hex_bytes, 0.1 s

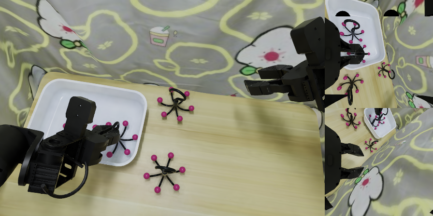R 245 545 295, -34 82 46, 80 0 60, 46. L -142 638 180, 19 86 46, 92 0 -38, 8. Camera 772, 0 93 37, 100 0 0

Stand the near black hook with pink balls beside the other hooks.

8008008008008008009008108067BE7F77EC807FFF
